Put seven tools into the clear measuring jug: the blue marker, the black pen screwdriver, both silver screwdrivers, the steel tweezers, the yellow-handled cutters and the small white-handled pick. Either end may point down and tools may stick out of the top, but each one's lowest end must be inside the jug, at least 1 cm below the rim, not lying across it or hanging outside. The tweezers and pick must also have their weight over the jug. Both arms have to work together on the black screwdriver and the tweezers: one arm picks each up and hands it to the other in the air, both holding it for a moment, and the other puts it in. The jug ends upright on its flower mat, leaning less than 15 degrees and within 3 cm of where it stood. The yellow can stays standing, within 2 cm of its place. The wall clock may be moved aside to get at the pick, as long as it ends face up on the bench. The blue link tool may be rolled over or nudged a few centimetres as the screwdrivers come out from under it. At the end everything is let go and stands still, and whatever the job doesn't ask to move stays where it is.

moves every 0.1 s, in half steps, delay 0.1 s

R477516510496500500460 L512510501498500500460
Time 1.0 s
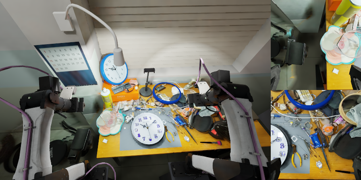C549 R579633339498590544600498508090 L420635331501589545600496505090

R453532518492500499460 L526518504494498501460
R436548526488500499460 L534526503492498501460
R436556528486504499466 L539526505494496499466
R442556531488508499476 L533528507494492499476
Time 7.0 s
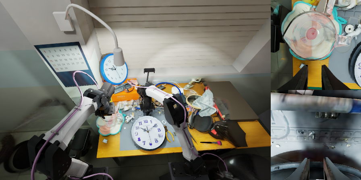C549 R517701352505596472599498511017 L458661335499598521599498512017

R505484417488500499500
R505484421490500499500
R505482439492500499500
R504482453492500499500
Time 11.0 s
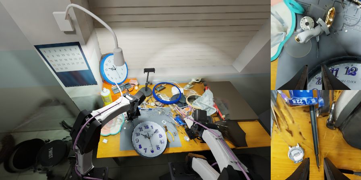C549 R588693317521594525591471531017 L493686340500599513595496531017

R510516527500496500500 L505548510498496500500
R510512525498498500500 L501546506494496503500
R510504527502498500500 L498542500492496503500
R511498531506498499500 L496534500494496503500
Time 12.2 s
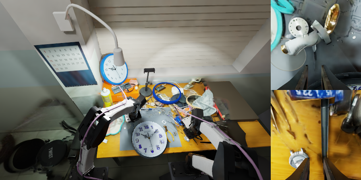C549 R588700318517598513591479536017 L495697341498600510595499531017

R510490527510500497500 L494510497
R510490521510500497500 L494510497
R507494513506500497500 L494510497
R504498506 L494510497
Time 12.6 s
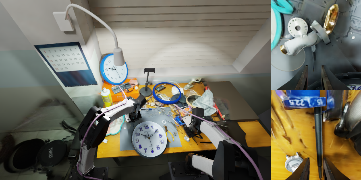C549 R589699320518597517591477535017 L495697341499600510595498531017

R502498504 L494508497
L496506498
hold
hold
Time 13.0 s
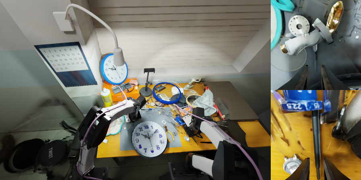C549 R589698321518597518591477535017 L495698340498600509595499532017

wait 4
L499500508
L497502516500498500500
L498502518
L503496516
R504502500498498500500 L509502511502500500500
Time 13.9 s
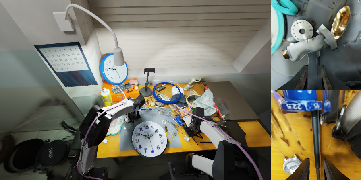C549 R589698321518597518591477535017 L493700342497600507594500534017

R508504501496498500500 L511510509500502502500
R506516501488498503500 L511520509496502502500
R502524502484498505500 L509520507
R498522500486498505500 L509510507498502502500
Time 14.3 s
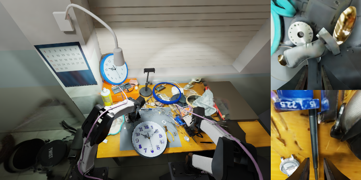C549 R591700321517598513591479536017 L493705342495600504594503534017

R498520500488498505500 L509504509
R496516502492498505500 L509504509
R496516502490498505500 L507506507500502502500
R496518500490498505500 L507508507
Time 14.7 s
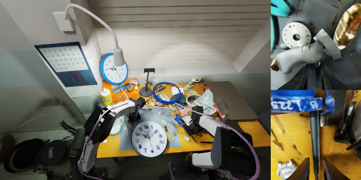C549 R591704322516599506591483537017 L493707342494600503594505534017

R496518500490498505500 L507508507500502502500
R496516498492500505500 L507506509
R496510498496500504500 L507506507
R496504498 L506506505
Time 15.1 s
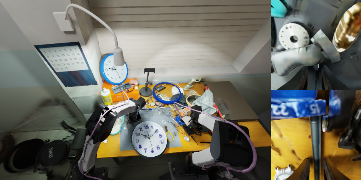C549 R591706322515599502591486538017 L494707342494600502594505534017

R496502498 L504506506
R494502499 L504506506
R494502499 L504506506
R494502499 L504506506
R496502498 L502506504
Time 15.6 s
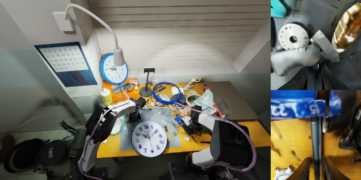C549 R591706322514599502592486538017 L494707342494600502594505534017

L502506504
L500504504
L500504504
L500504504
L500504502
L500504502
L500504502
L500504504
L498504504
R500500498498500500495 L498504504500500502495
R500500498498500500495 L500504504500500502495
